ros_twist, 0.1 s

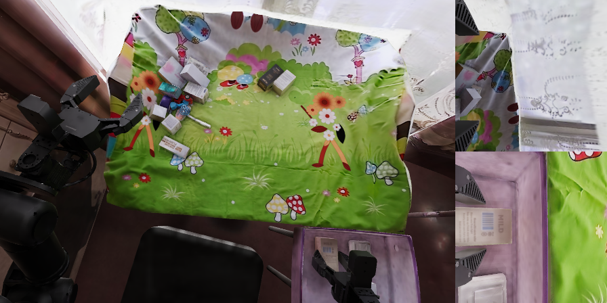R 227 -399 49, 41 7 -91, 18 -98 0, 62. L 487 237 351, 96 -13 -26, -14 -99 -2, 108. Camera 243 -72 856, 27 6 -96, 25 -97 1

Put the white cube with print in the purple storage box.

right_twist: {linear: {x: 0.003, y: -0.006, z: 0.134}, angular: {x: -0.03, y: -0.02, z: -0.01}}
right_gripper: {position: 0.064}
left_twist: {linear: {x: 0.000, y: 0.000, z: 0.000}, angular: {x: 0.00, y: 0.00, z: 0.00}}
left_gripper: {position: 0.108}
